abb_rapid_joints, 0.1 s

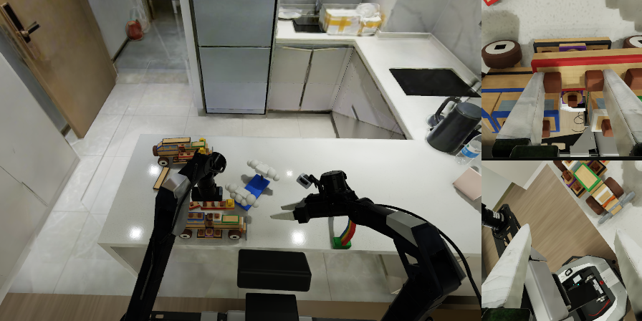R joints 23 102 -65 10 46 0, 312 -64 243, 14 85 -50, 70 -45 -56, 70. L joints -22 140 -131 78 2 -24, 401 182 125, 2 0 -100, 4 -100 0, 45. Camera -76 50 957, 64 2 -77, 4 -100 1
T_ROB_R: MoveAbsJ [22.7,102.0,-64.9,9.6,45.8,-0.1], vmax, fine, tool0;
T_ROB_R: g_MoveTo 69.9;
T_ROB_L: MoveAbsJ [-22.4,140.0,-131.4,77.6,2.2,-24.0], vmax, fine, tool0;
T_ROB_L: g_MoveTo 45.2;

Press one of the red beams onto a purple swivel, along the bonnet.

T_ROB_R: g_MoveTo 70.8;
T_ROB_L: MoveAbsJ [-25.3,140.0,-128.3,75.5,1.9,-25.4], vmax, fine, tool0;
T_ROB_L: g_MoveTo 0.0;
